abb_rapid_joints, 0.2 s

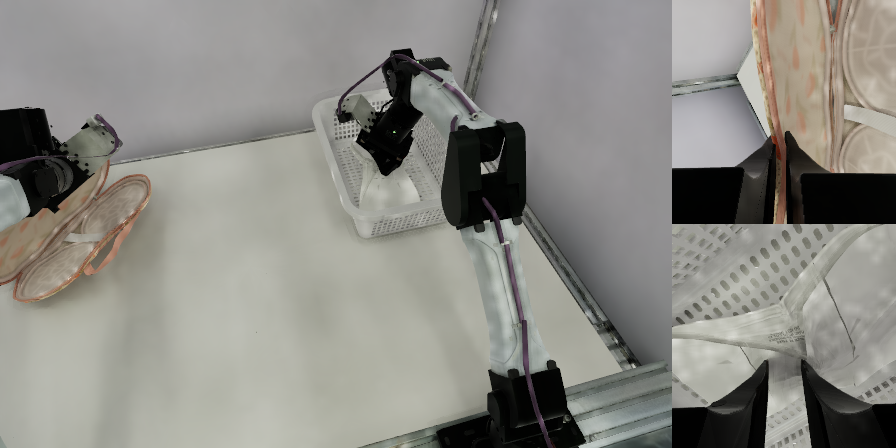R joints -2 147 139 -65 -17 -55, 544 -295 53, 29 29 -91, 82 -57 8, 27. L joints -5 114 88 -12 -12 56, 549 322 152, 79 14 -60, -46 -52 -72, 4. Camera -122 -15 724, 62 -16 -77, -26 -97 0
T_ROB_R: MoveAbsJ [-2.0,146.7,138.6,-65.3,-17.2,-55.3], vmax, fine, tool0;
T_ROB_R: g_MoveTo 27.1;
T_ROB_L: MoveAbsJ [-5.1,113.9,88.2,-12.2,-11.6,55.7], vmax, fine, tool0;
T_ROB_L: g_MoveTo 4.4;

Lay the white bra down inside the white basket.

T_ROB_R: MoveAbsJ [-2.6,148.1,137.4,-63.5,-18.5,-56.1], vmax, fine, tool0;
T_ROB_R: g_MoveTo 0.0;
T_ROB_L: MoveAbsJ [-4.3,114.1,87.9,-6.1,-14.6,57.0], vmax, fine, tool0;
T_ROB_L: g_MoveTo 0.0;
